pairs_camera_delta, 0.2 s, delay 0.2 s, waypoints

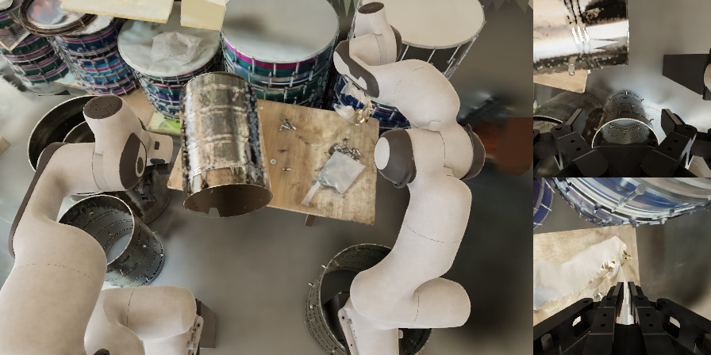R 370 -305 1180, 25 50 83, 92 14 -36, 8. L -306 13 901, -1 45 89, 5 89 -45, 85. Camera 1123, 1 -47 -88

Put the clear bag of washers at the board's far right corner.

R: position x=+25 y=+10 z=+9 rotation rx=-0.6 ry=-16.9 rz=-31.6 grip=-8
